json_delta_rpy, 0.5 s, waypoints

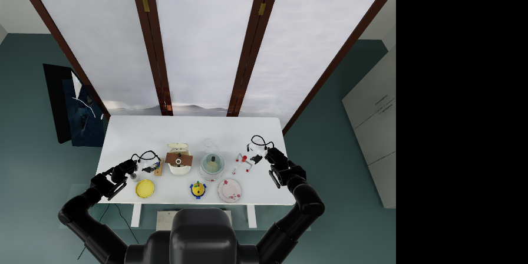R 486 -300 195, -10 49 -87, 98 20 0, 41, tips -53 122 179, -56 183 195, -58 128 143, -77 133 132, -96 140 122. L 441 204 120, -16 -34 -93, 77 -63 10, 10, tips 38 121 197, 41 168 208, 43 126 150, 65 130 145, 85 133 139. Camera 22 -6 1269, 49 -1 -87, 0 -100 1

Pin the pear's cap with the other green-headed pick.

{"right": {"position": {"x": 0.0, "y": 0.2, "z": -0.2}, "grip": 0.52, "index": {"index_x": -0.1, "index_y": -0.3, "index_z": 0.0}}, "left": {"position": {"x": -86.9, "y": -162.1, "z": 31.7}, "rotation": {"roll": -0.2, "pitch": -1.5, "yaw": -16.4}, "grip": 0.00, "thumb": {"thumb_x": 0.0, "thumb_y": -0.3, "thumb_z": 0.0}, "index": {"index_x": 0.0, "index_y": 0.4, "index_z": 0.1}, "ring": {"ring_x": 0.0, "ring_y": 0.0, "ring_z": -0.1}}}
